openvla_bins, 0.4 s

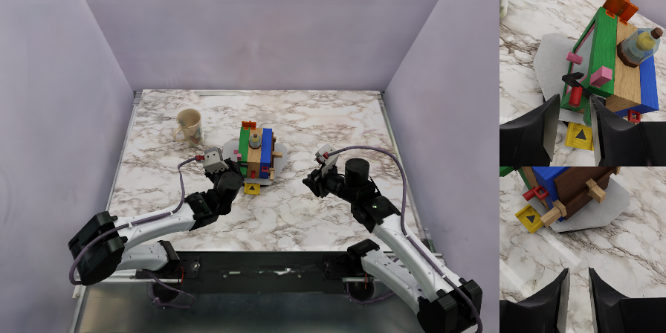R 186 37 882, -63 -36 68, 72 -60 35, 21. L -59 1 906, 2 -71 70, 90 -29 -32, 32. Camera 951, 1 -50 -87

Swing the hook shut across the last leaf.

128 128 128 128 128 128 66 134 124 122 129 113 141 59
